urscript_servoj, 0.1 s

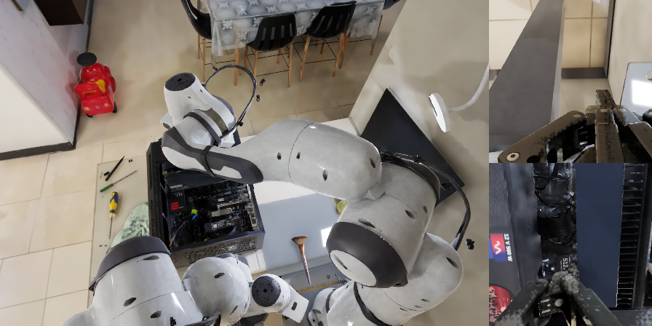R joints 24 8 13 -106 -2 114 -55, 488 35 299, 0 0 -100, -100 0 0, 52. L joints -69 22 -9 -151 10 188 2, 73 -164 3, 0 -28 -96, 100 0 -1, 0. Camera 4 0 1041, 52 -12 -85, -22 -98 0
servoj([0.4143, 0.1322, 0.2184, -1.8451, -0.0392, 1.9858, -0.9643]) # right
rq_move(103) # right
servoj([-1.1987, 0.3762, -0.1489, -2.6425, 0.1743, 3.2891, 0.0273]) # left
rq_move(254) # left

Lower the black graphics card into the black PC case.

servoj([0.4193, 0.1585, 0.2205, -1.8719, -0.0508, 2.0450, -0.9501]) # right
rq_move(220) # right
rq_move(255) # left
